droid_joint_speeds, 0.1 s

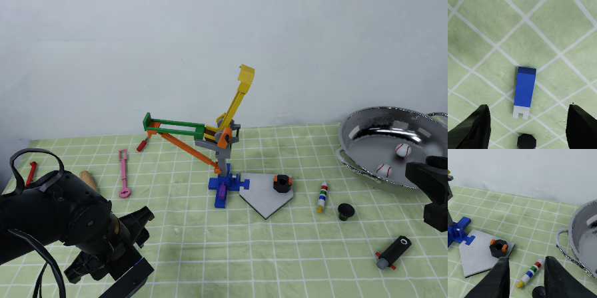R joints 24 35 -31 -16 26 17, 234 -218 277, 87 27 -42, 30 -96 0, 20. L joints -28 79 -40 13 47 99, 229 216 87, 21 10 -97, -69 72 -8, 48. Camera 13 14 547, 71 4 -70, 0 -100 -7

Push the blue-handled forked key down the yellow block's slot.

[0.00, 0.00, 0.00, 0.00, 0.00, 0.00, 0.80, -0.05, 0.02, -0.03, 0.14, 0.04, 0.09, 0.52]
